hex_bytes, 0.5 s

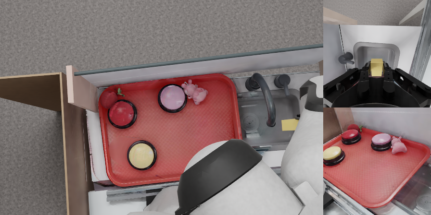R 380 970 37, -12 98 15, 11 16 -98, 29. Camera 1112, -1 100 9, 100 1 0

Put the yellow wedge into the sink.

7D3787AC18B5801951FFE
